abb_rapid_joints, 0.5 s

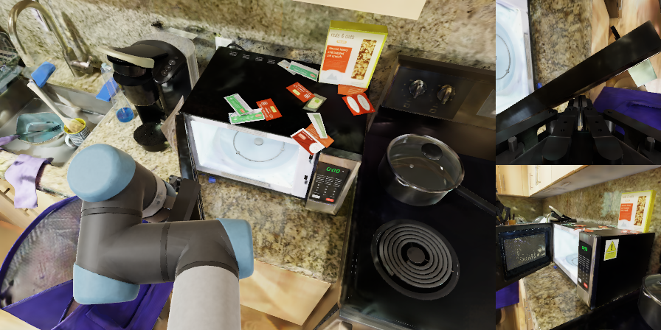R joints -174 -97 113 -124 -99 110, 481 145 275, 31 -13 -94, -91 24 -33, 1. Camera 168 -19 871, 60 3 -80, 5 -100 0
MoveAbsJ [-174.1,-96.7,113.4,-123.9,-99.3,110.0], vmax, fine, tool0;
g_MoveTo 1.1;

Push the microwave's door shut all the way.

MoveAbsJ [-192.2,-92.3,110.0,-127.2,-93.5,92.2], vmax, fine, tool0;
g_MoveTo 0.4;
